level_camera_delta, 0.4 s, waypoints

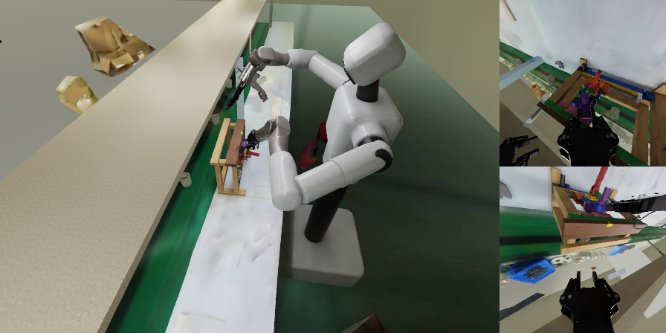R -106 583 988, -57 71 -41, 19 -38 -91, 29. L -12 716 872, -45 73 52, -10 53 -84, 24. Camera 906, 0 71 70, 100 0 0

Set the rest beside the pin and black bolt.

R500500500500500500501 L500494510465500505476
